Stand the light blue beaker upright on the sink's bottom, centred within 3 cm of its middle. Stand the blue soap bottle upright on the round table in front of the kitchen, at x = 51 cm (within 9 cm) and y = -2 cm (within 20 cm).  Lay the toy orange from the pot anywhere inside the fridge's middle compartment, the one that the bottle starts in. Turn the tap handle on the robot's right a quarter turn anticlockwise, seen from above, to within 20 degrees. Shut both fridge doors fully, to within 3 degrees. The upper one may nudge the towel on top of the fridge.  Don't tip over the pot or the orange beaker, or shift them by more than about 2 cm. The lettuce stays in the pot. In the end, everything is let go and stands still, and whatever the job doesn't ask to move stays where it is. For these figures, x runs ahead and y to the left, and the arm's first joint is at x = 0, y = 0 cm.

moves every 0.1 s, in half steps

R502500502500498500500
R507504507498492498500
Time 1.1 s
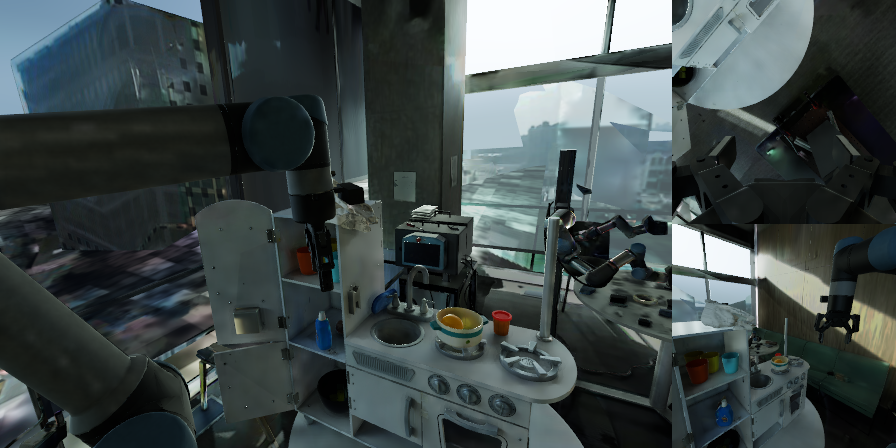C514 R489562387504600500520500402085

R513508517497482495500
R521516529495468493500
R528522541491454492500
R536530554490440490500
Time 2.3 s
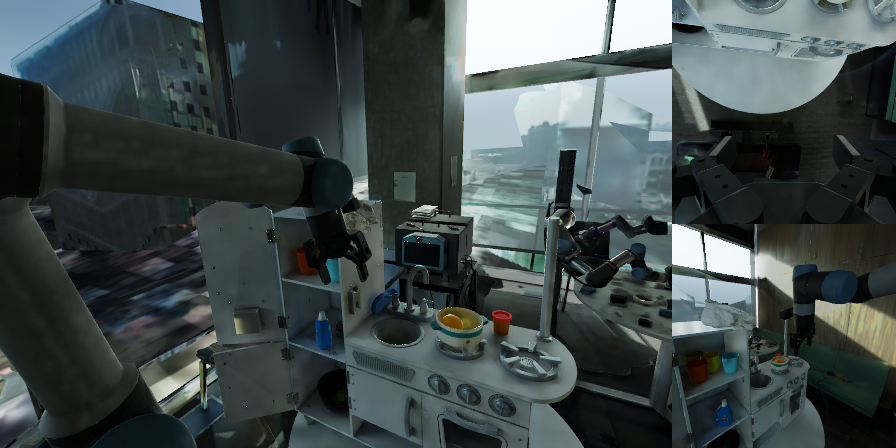C514 R499577415525597496587476458085

R479596665467372473500
R462600668463372472500
R446604666461374470500
R430606663462376468500
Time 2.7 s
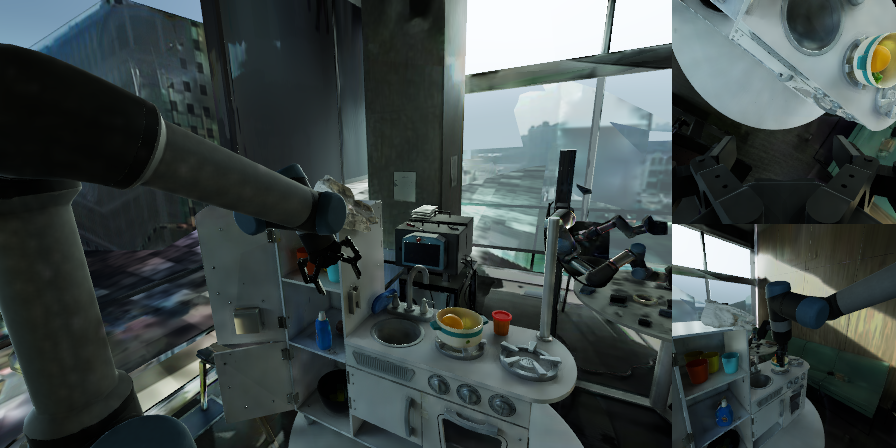C514 R496589435538593499592463512085

R415608656460378467500
R403608646460382467500
R393606633460386465500
R386604620460392465500
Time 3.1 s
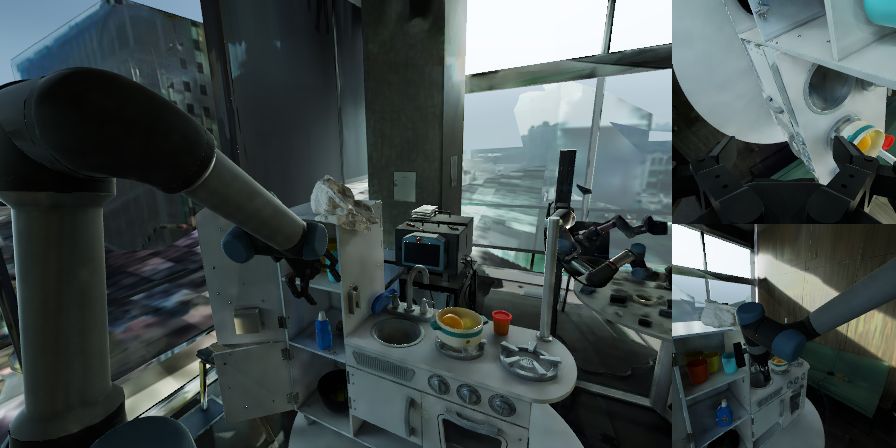C514 R486601454549587506568457559085

R382600607462400466500
R382596590464408468500
R384590576466418468500
R391580562469426471500
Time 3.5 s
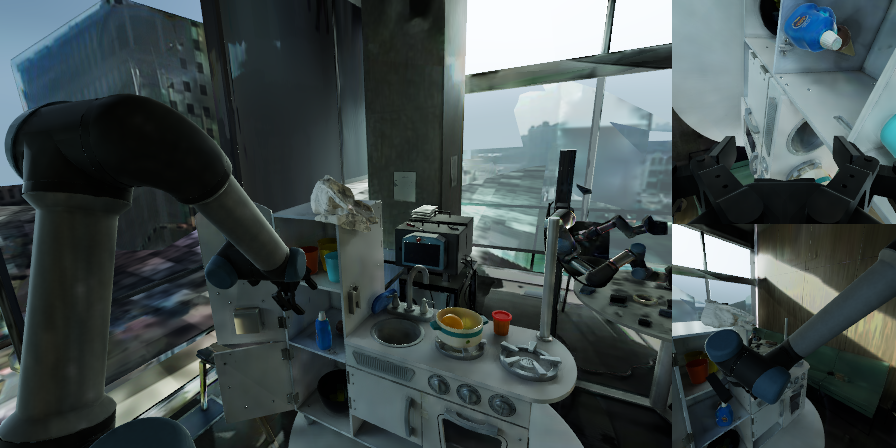C514 R472612466557581514533461586085

R402570549473436474500
R415560538478446477500
R431548529481458482500
R449536518486470487500
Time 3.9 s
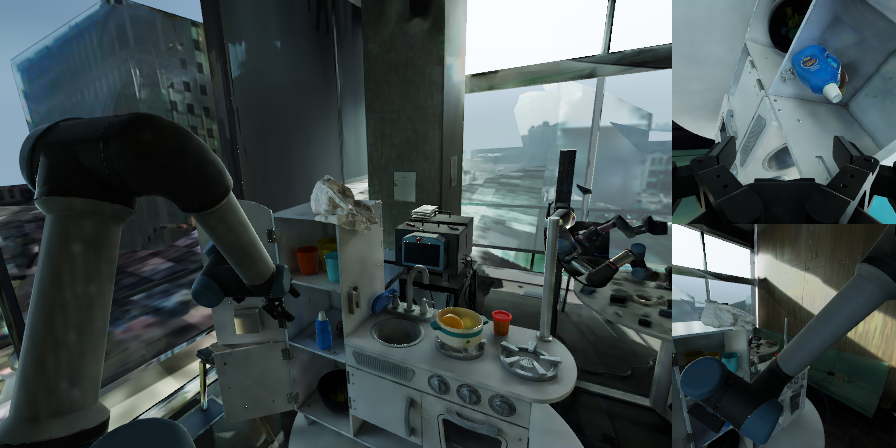C514 R462619471560577521509468594085

R467524510492480490500
R481516504495488495500
R489510502496494497500
R494508499
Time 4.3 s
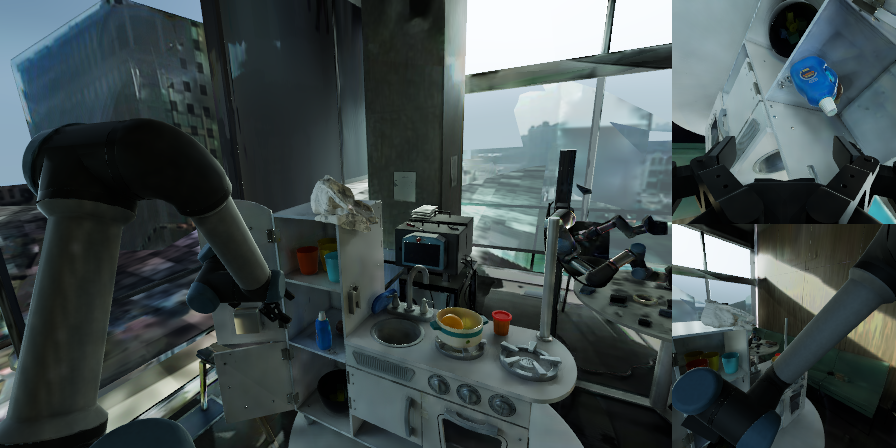C514 R459621472561576523502470595085

R496508497
R496506497
R496504497
R498504498
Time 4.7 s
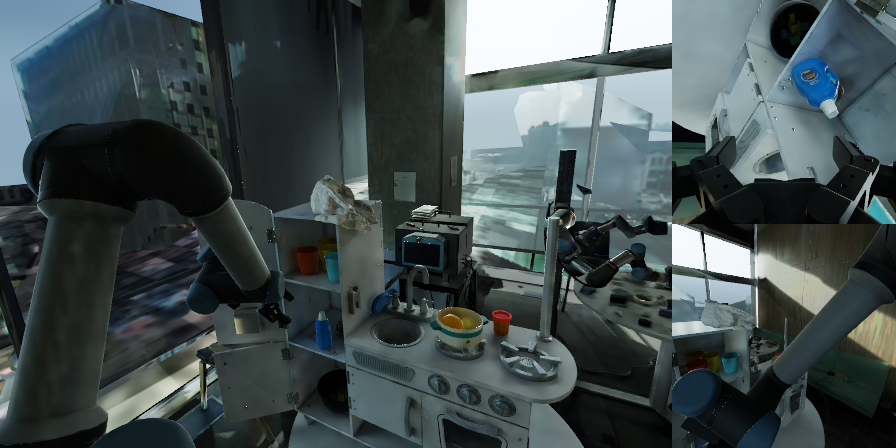C514 R458622472561576523501470596085

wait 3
R501506506498496498500
R505522526493488494500
R510546551486474489500
R515572579477462483500
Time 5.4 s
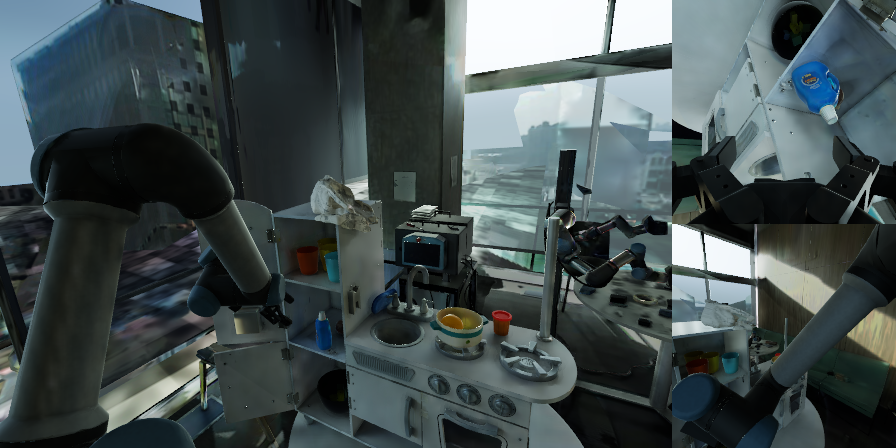C514 R459625474562575523496474596085

R519598598469450479500
R521618606464444474500
R522626602464442474500
R520620590466448475500
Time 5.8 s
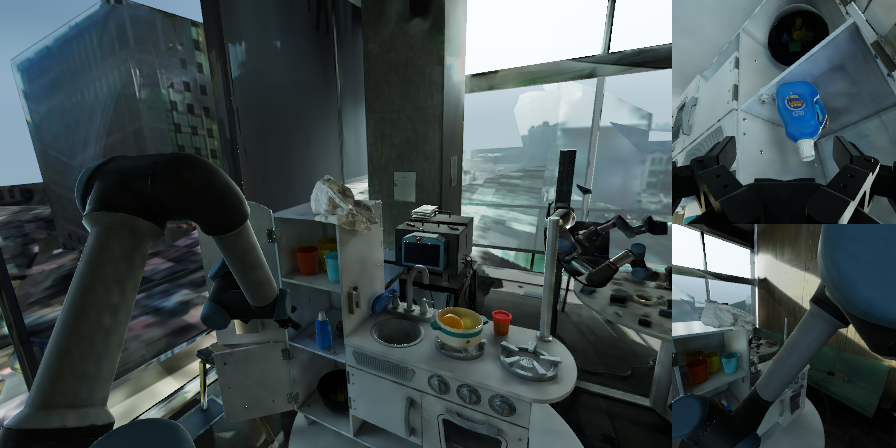C514 R461636485563573526476487596085

R517596569473458480500
R513564546482472486500
R509538526491484492500
R507518514497492495500
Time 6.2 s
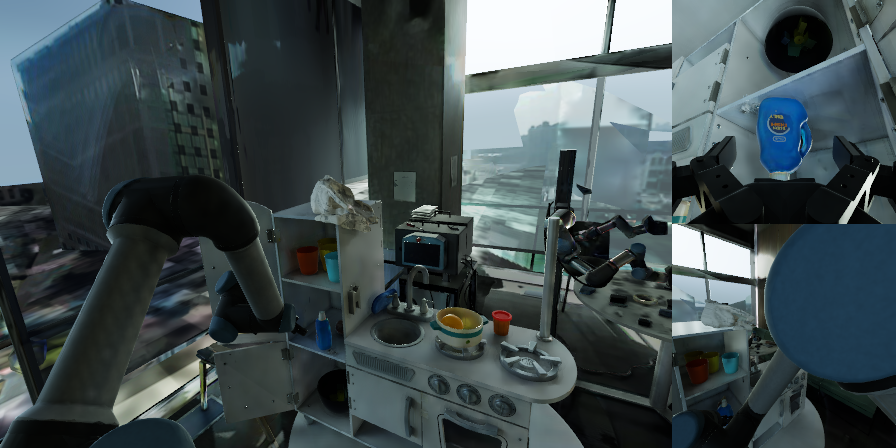C514 R462647492564571529459500591085

R505506507
R505500505
R505498505
R504498503
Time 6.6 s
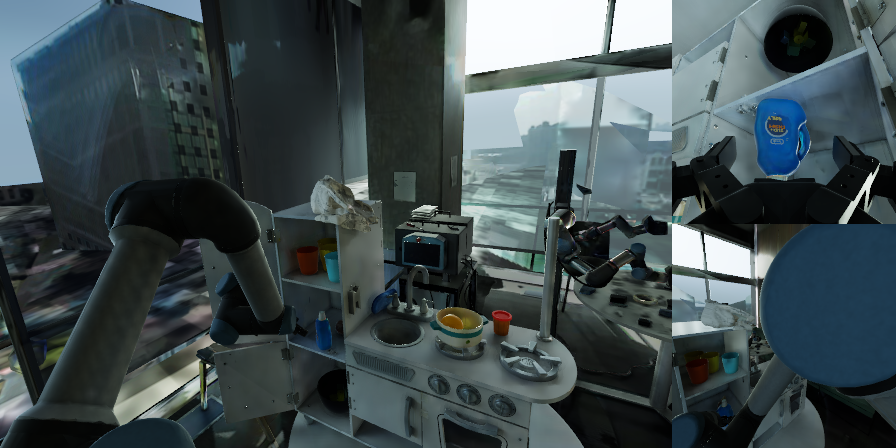C514 R462648493564571529458500591085

R504498503
hold
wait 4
R533520517
R599560543500496502500
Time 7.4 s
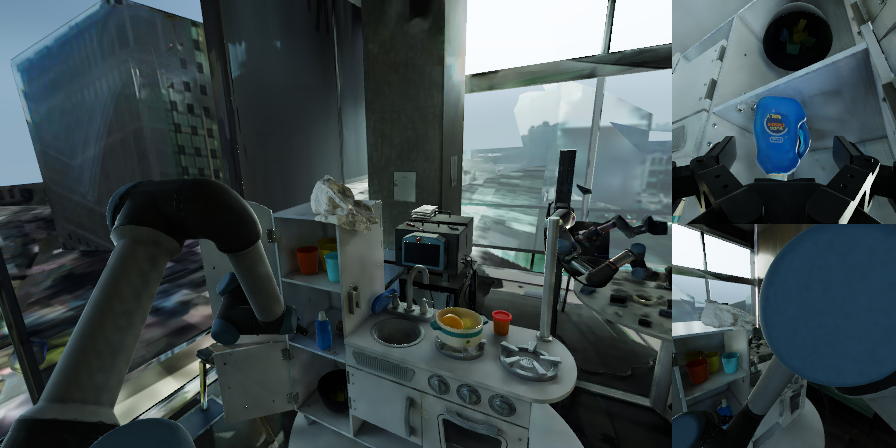C514 R464648494564571530458500591085

R634582554
R619572547
R587552532
R551530519
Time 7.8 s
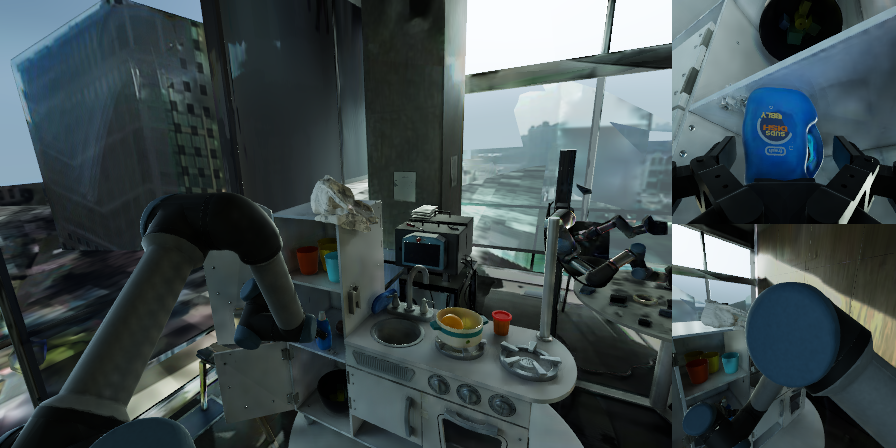C514 R477657499564571530457500590085

R525516509
R511508504
R504504503
hold
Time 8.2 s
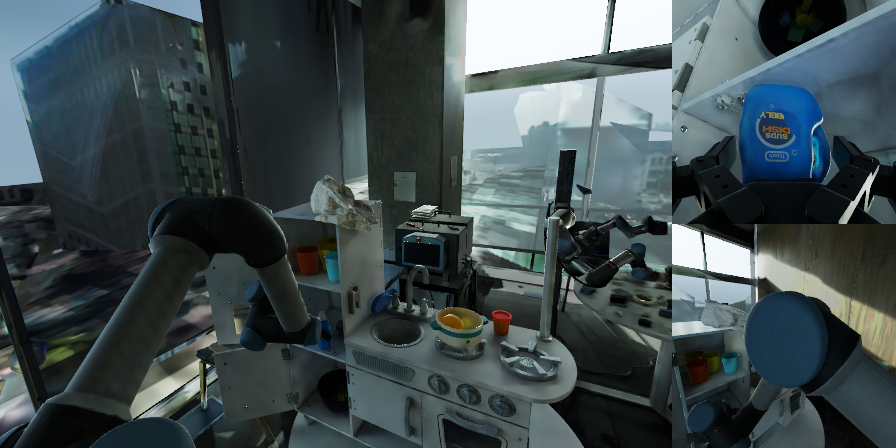C514 R480658500563571531457500590085

R496498499
R494498499
R494498499
R496498499
R496498497
R496498497
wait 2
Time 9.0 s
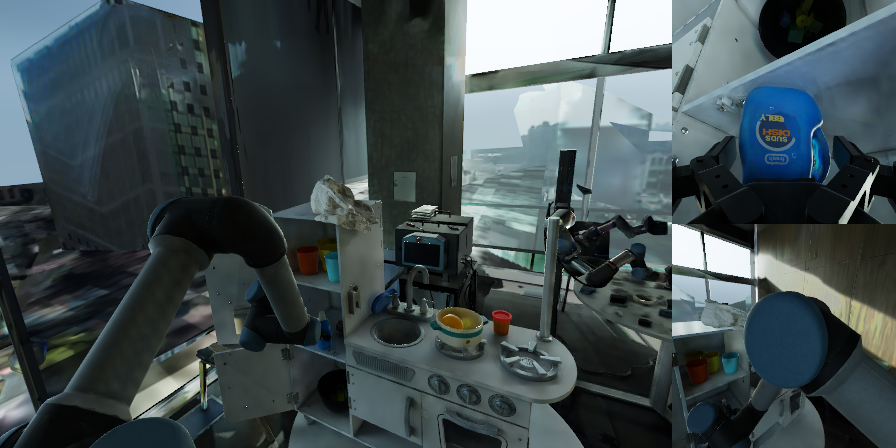C514 R480659500563571530457500590085

hold
hold
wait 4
R502500500500500498460
R502500500500500498460
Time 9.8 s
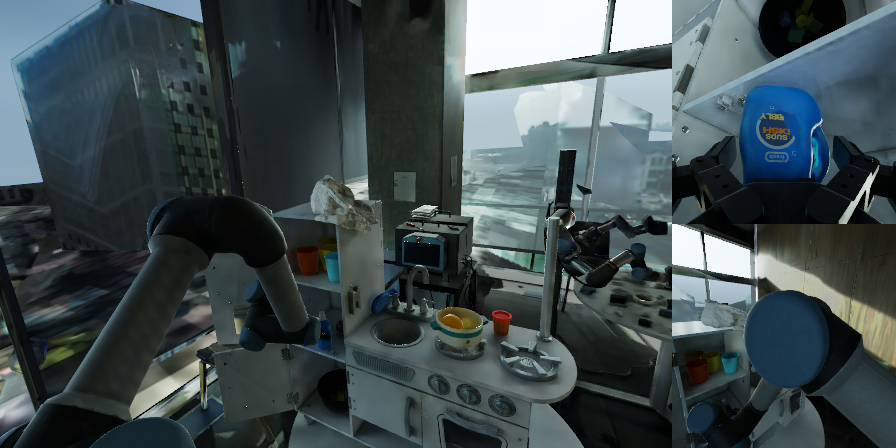C514 R480658500563571531457500590085

R502500500500500498460
hold
R500502502500500500460
R500504502498500500460
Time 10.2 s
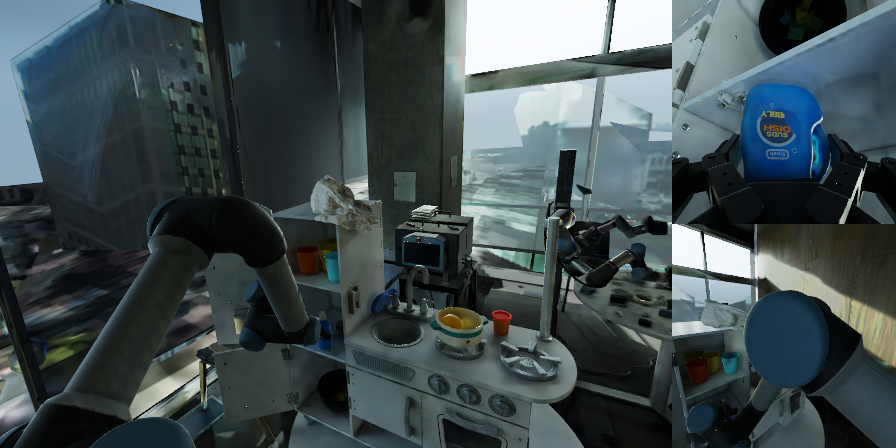C514 R480658500564570531457500590073

R498504502498500500460
R498504500498500500460
R498504500
R498504498
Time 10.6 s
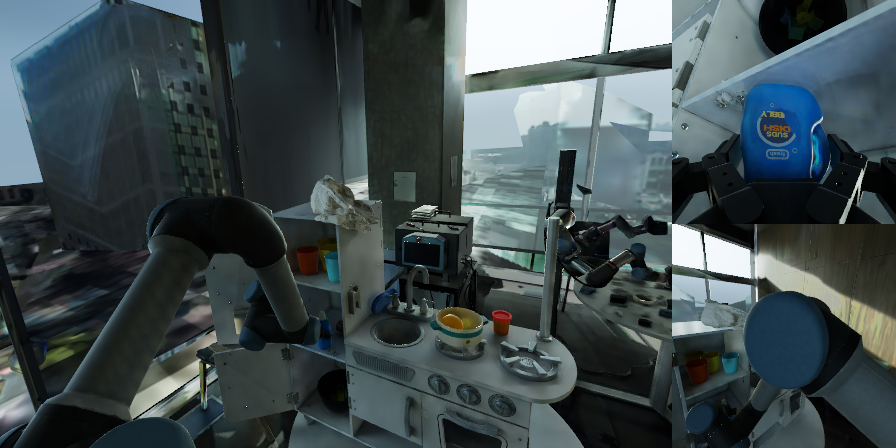C514 R480658500564570530457500590073

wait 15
R496502491500496502490
R483494472499486504490
R465484442499472506490
R445468407497458505490
R427450377499446504490
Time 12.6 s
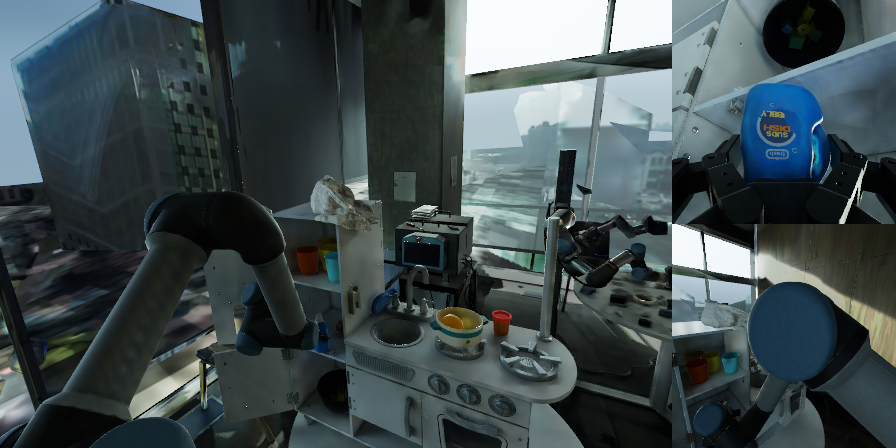C514 R476657494560572536448500586073

R415432356500438502490
R408420349502436498490
R413418358505440497490
R429428386505452497490
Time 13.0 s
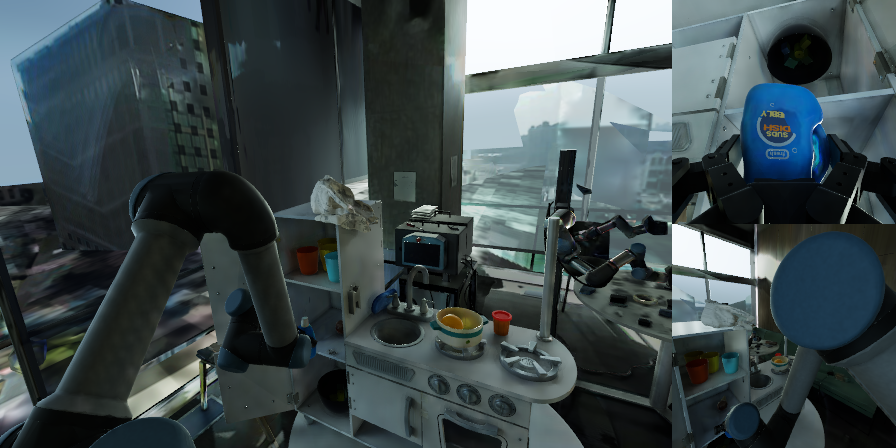C514 R465650478548572550428500570073

R453446421505468497490
R473464452503480496490
R489476475502490498490
R497484487
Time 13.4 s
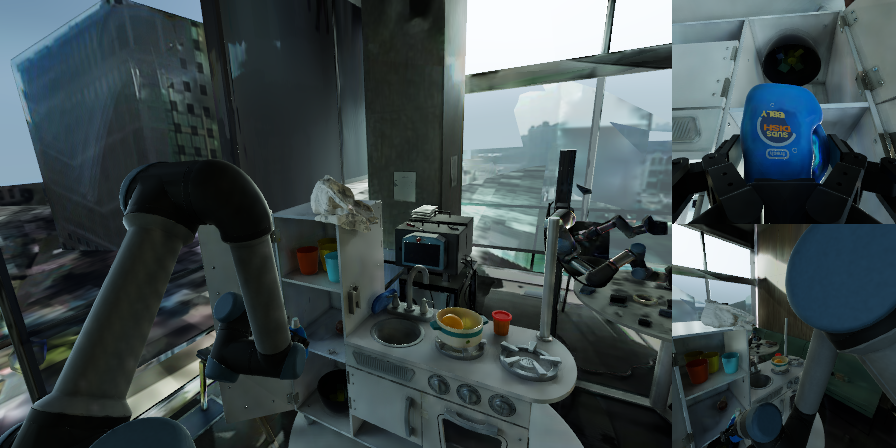C514 R461645470543571555421501561073

R501488494
R503490496
R502492498
R502494500
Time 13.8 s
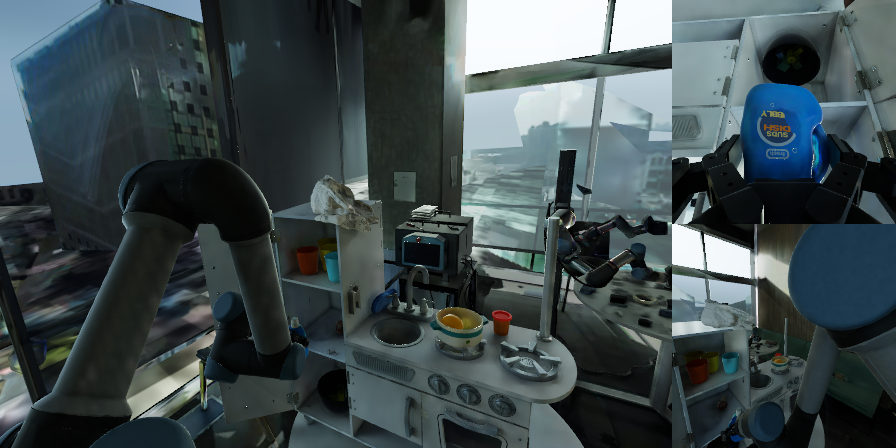C514 R461644470543571556421500561073

R502496500
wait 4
R502506500
R509520504496496499490
R523542507490490500490
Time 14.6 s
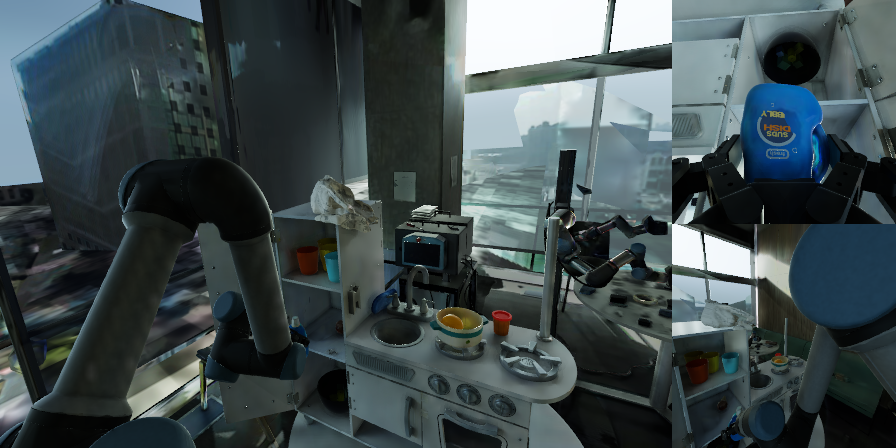C514 R461644470543571556420500561073

R539568508484484501490
R555598509477478501490
R570626506471470502490
R585652503469464504490
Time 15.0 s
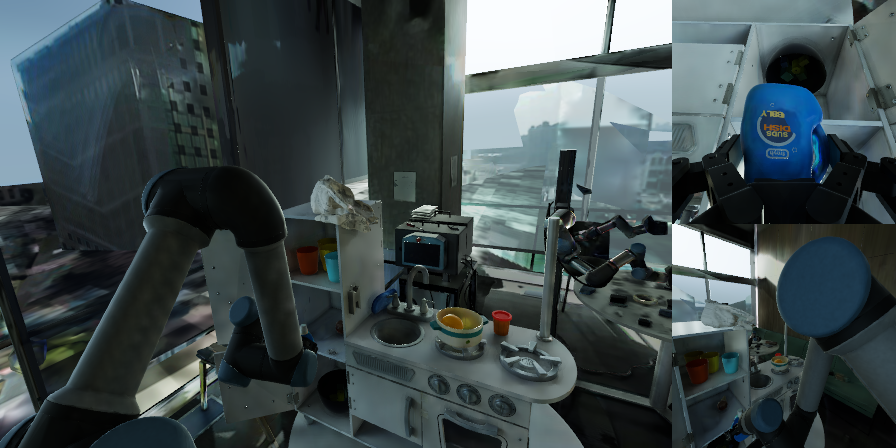C514 R467654471538576553416505553073

R595674495466456505490
R603690486468452508490
R607704475471446510490
R610714463475444513490
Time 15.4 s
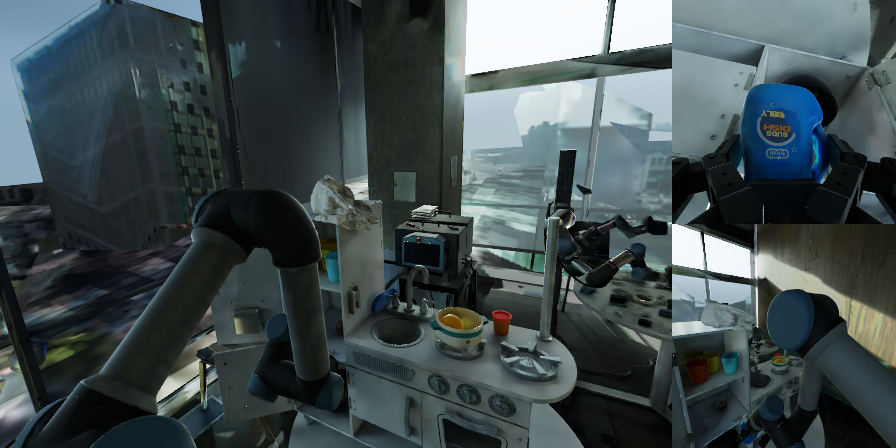C514 R479675470526583549407509535073

R606718450480442516490
R603718437488440518490
R594714427496440520490
R586706420504442519490
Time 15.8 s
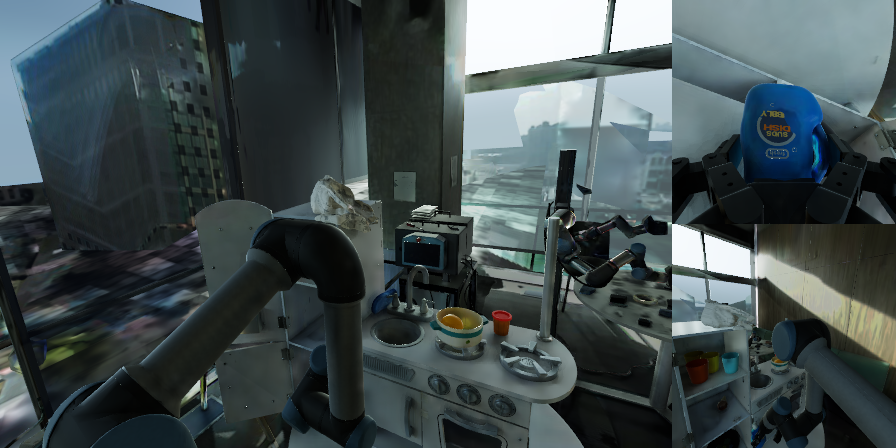C514 R492701463508588547401503511073

R575696413511444517490
R564682409520450514490
R551666408524454513490
R541650410529460510490
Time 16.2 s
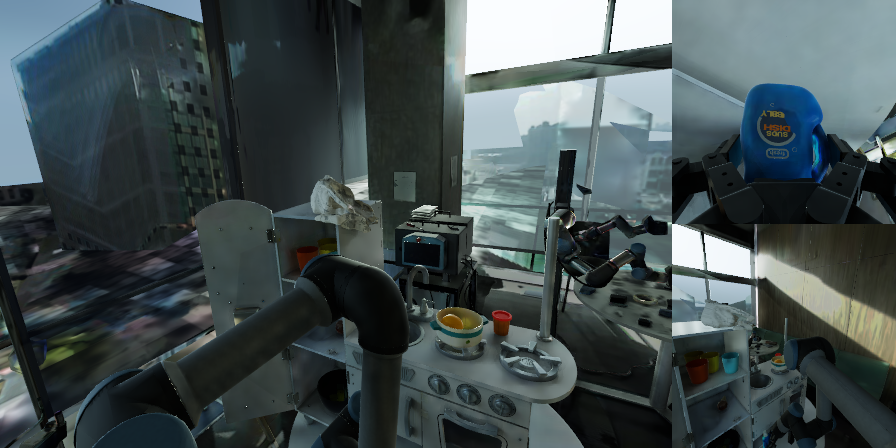C514 R501723453492585553401497489073

R531632417531464506490
R524614423534470505490
R516596432532476502490
R510580443528480502490
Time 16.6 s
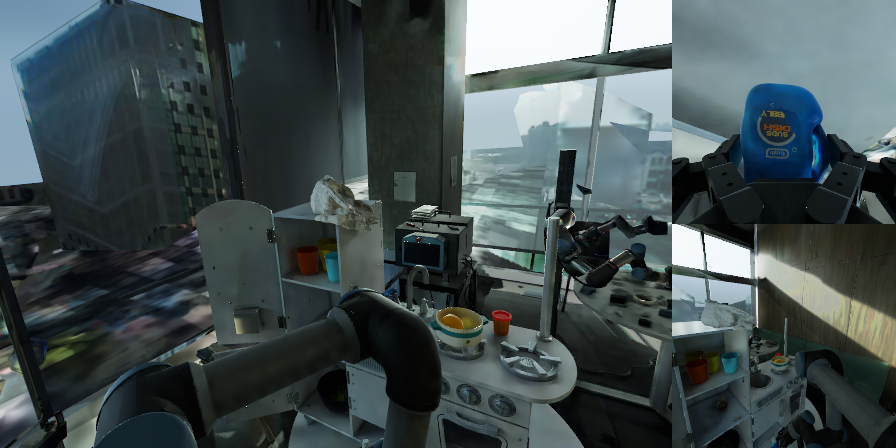C514 R505737444482577562403497475073

R505562454524486501490
R503544466518490500490
R500530478512494500490
R499518485506496499490
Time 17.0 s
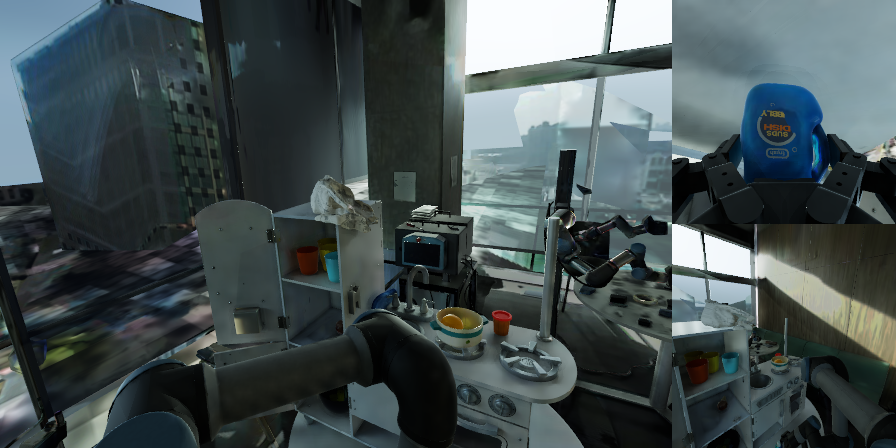C514 R506742440479571567404500471073

R495512493
R495508495
R495506497
R496506497
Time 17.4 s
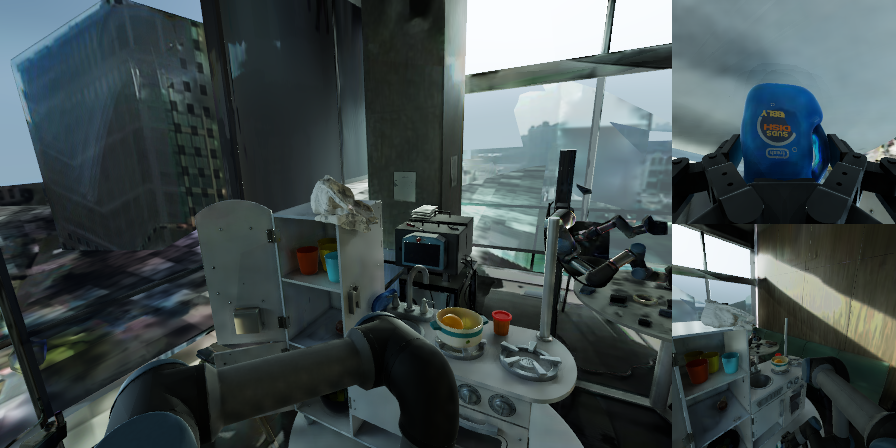C514 R506743439479571567405500470073

R496504499
R496504499
hold
hold
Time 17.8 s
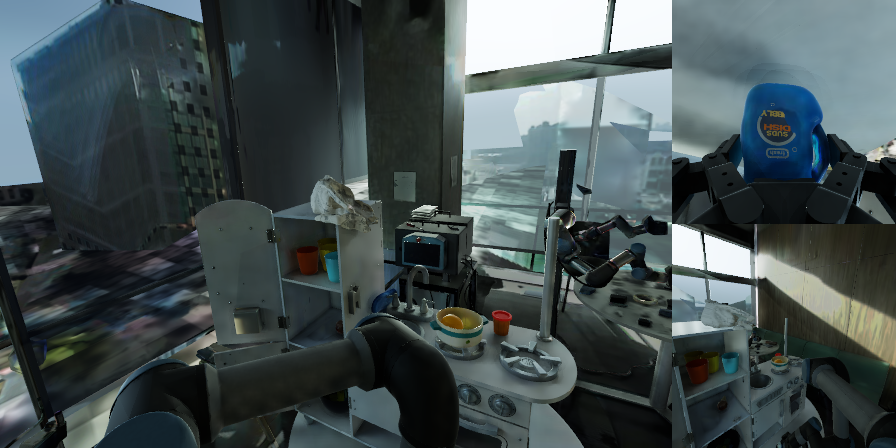C514 R505744439479571567405500470073

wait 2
R502502500
R502506500
R502510500
R500512500
R500512500
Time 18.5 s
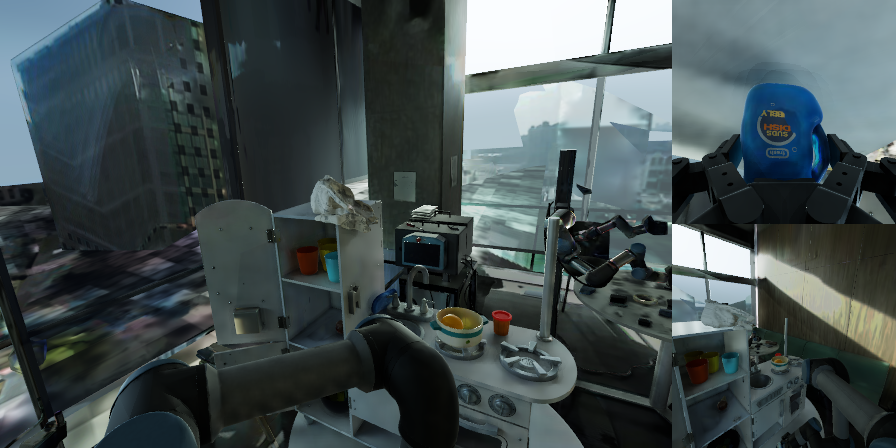C514 R505745439479571567405500470073

R500512500
R500512500
R500510500
R500510500
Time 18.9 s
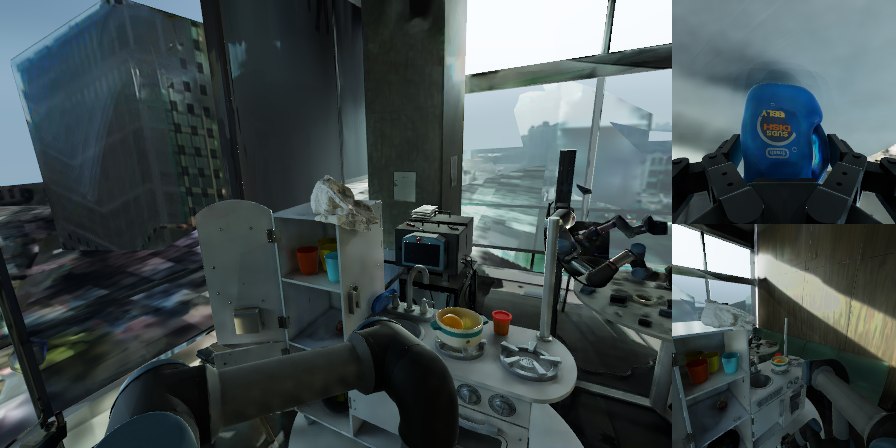C514 R505746439479571567405500470073

R500510500
R500510500
R500508500
R500508500
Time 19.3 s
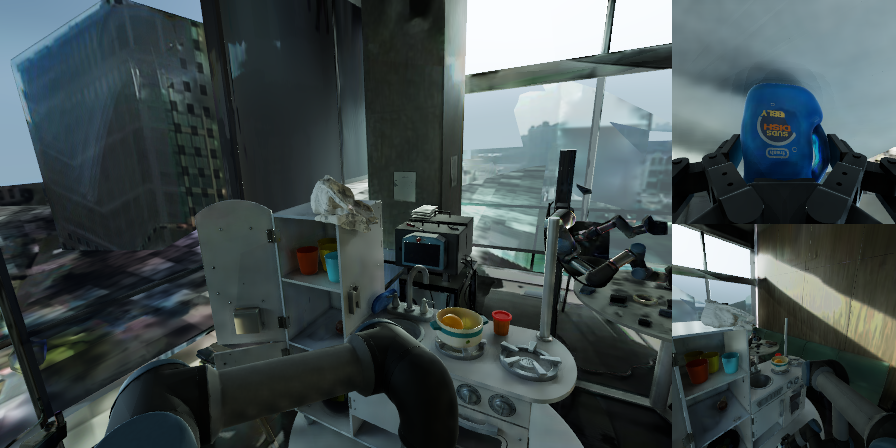C514 R505747439479571567405500470073

R500508500
R500508500
R500508500
R498508500
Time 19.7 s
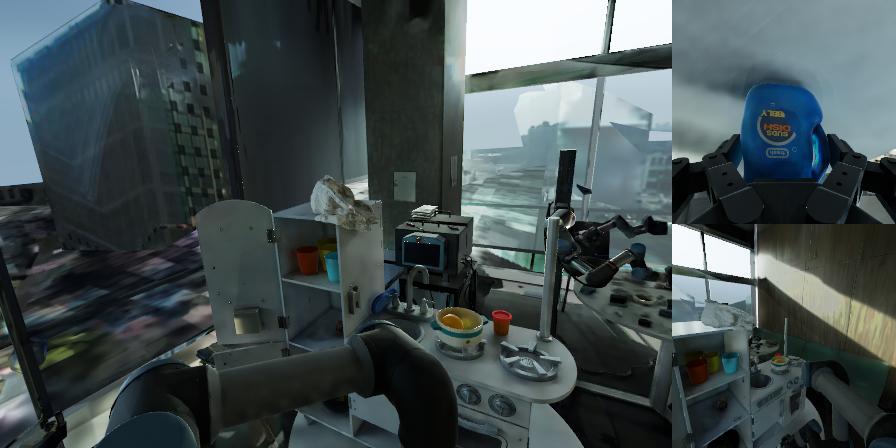C514 R505748439479571567405500470073

R498508500
R498506500
R498504500
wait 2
R498504498
R498504498
R498504498
R498504498
R498504498
R498504498
R498504498
R498504498
R498504498
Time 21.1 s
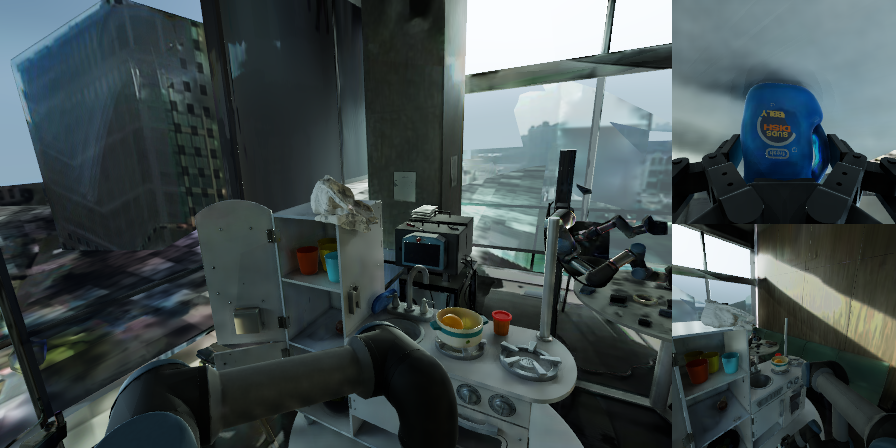C514 R505748439479570568405500470073

R498504498500500502514
R498504498500500502513
R498504498500500500513
R498504498498502500513
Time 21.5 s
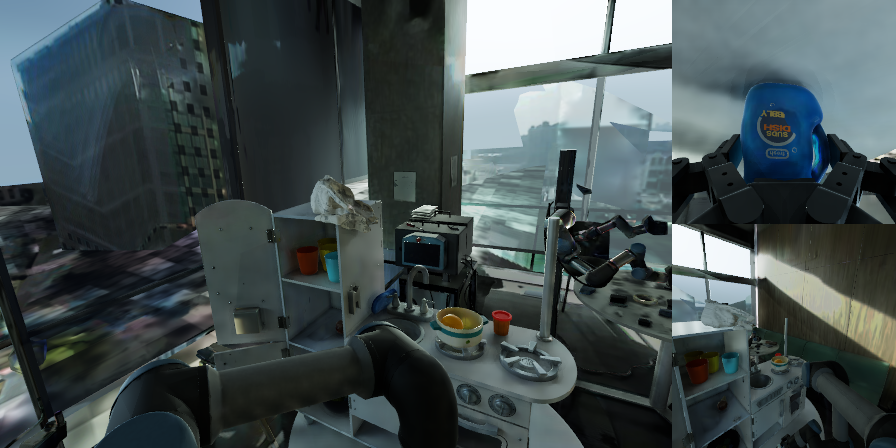C514 R505748439479570568405500470078

R498504498498502500513
hold
hold
hold
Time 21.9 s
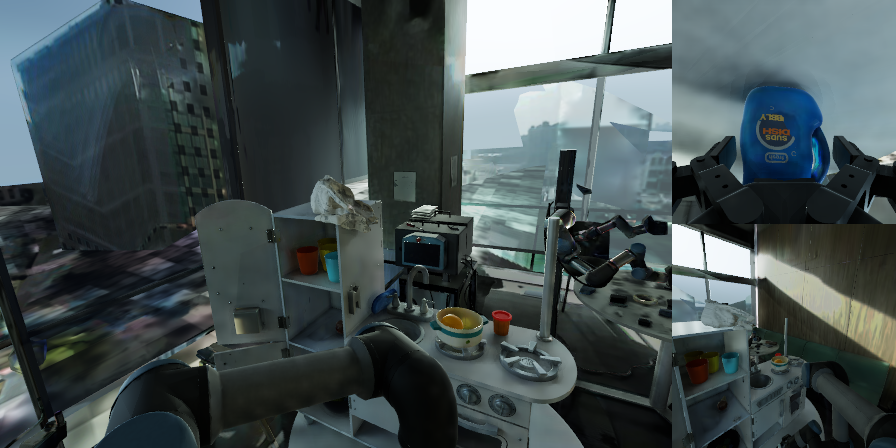C514 R505749439479571568404500471085

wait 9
R504484493
R509442475
R514384452
R513328427
